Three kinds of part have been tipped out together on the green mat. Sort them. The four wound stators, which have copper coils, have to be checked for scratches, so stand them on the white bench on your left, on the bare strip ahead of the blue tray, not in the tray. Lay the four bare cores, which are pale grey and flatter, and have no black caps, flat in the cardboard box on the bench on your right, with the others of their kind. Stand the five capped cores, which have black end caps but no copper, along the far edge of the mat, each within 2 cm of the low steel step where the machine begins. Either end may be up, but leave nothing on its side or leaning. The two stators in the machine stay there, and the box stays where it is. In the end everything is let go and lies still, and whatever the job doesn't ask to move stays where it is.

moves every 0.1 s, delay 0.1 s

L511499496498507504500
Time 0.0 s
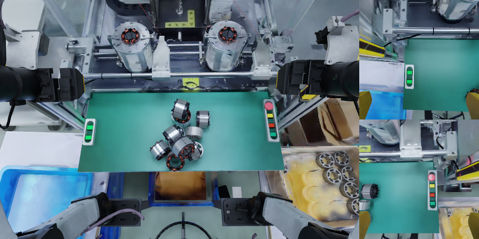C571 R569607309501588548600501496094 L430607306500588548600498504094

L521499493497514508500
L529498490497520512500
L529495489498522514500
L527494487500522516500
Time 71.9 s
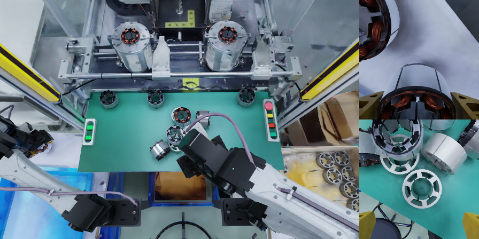C571 R512665280482592534587499549083 L351729297502600500571498570060

L499497501
L500497501
L500497501
L500497501
L500498501
L500498501
L500498501
L500498500
L500498500
L500498500
L500498500
L500498500
L499497501
L499497501
R499510503500500500508 L499500502
R499520506500500501508 L499504502
R500527507 L499507502500500500490
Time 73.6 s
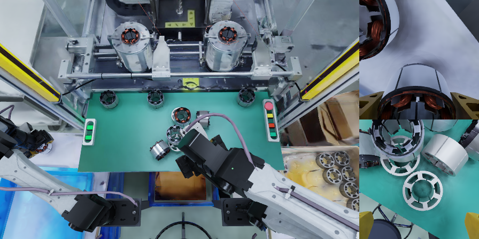C571 R511668281481592535587500549091 L351729297502600500571498570060

R501528507 L499510501
R499519504 L500510501
R498516502 L500512501
R497514503 L501514501499500498490
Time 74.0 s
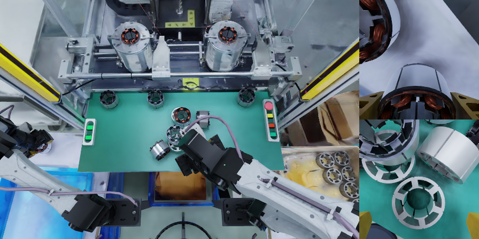C571 R511676283482592535587498549091 L350729297501600501571499570060

R497514503 L501515501
R499512501 L501515501
R498509501 L503518499498500498490
R497508502 L505521497498500497490
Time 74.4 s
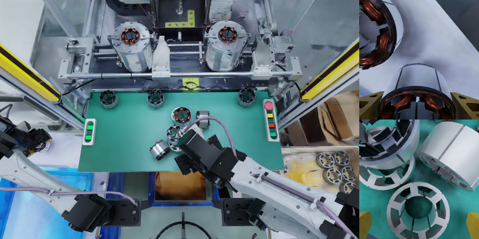C571 R511680284482592535587498549091 L349728298500600502571499570060

R497508502 L506522497498500497490
R498508501 L506523497498500497490
R498509501 L506524497498500497490
R498507501 L506524497498500497490
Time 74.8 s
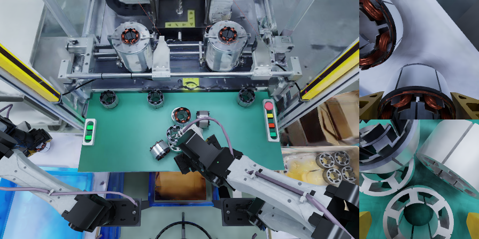C571 R510683285482592535587498549091 L349728298500600502571499570060

R499504500 L506523497498500497490
L505521498498500497490
R498500500 L504520498498500497490
R498500500 L504520498498500497490
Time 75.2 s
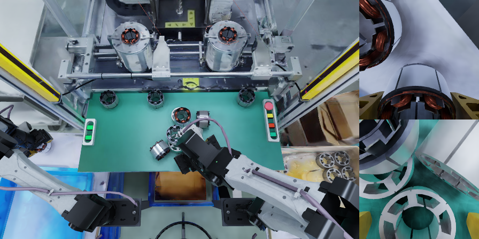C571 R510684285483592535587498549091 L349729298500600502571499570060

R498500500 L507518496498500497490
L507512496498500498490
L503505498
L501502499
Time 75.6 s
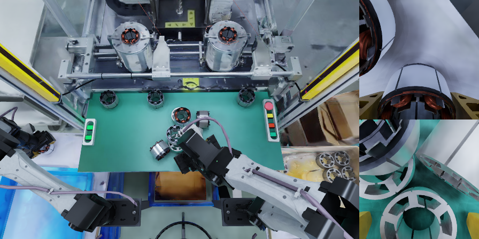C571 R510684285481592534587500549091 L350734297502600500571498570060

L500502499
L500502499
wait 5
L501502499
hold
L501501499
L501501499
L501501499
L501501499
L501501498
L501501498
hold
L501501499
R500500500500500500460 L501501499500500499526
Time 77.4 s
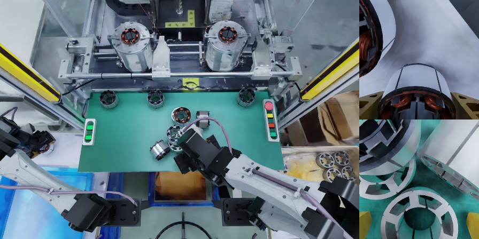C571 R510684285481592534587500549091 L350734298502600500571498570060

R500500500500500500460 L501501499500500499526
R500500500500500500460 L501501499500500499522
R499500500500500500460
R499500500500500500460 L501498502
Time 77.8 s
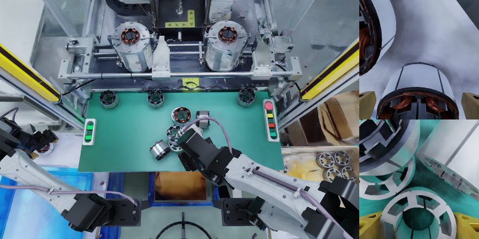C571 R510684285481592534587500549060 L350734297502600499571499570085

R499500500500500500460 L500498503
R497486501501500502490 L497485505502500501500
R494473503503500504490 L494472507503500503500
R495459502504500504490 L495457505503501503500
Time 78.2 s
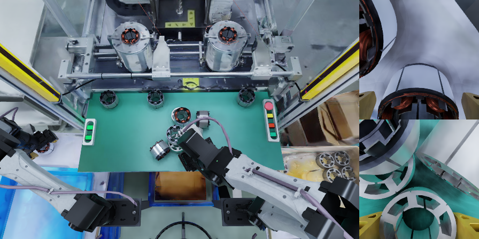C571 R511684284482593533587499549060 L350734297502600499571499570085

R493447504505500506490 L497441503503502503500
R497447507506502508490 L503436499503508504500
R504455506506503508490 L511440495503513504500
R508467504505503507490 L516454491502515502500
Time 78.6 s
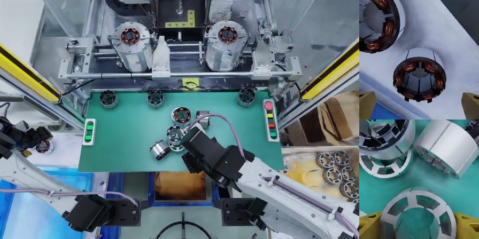C571 R514674282483593532587499549060 L351721297500600500573500569085

R514475503503503505490 L522462487501517501500
R517479501503503504490 L526464484501519500500
R519482499502502503490 L526464485501519500500
R521486498502502503490 L524461487502521502500
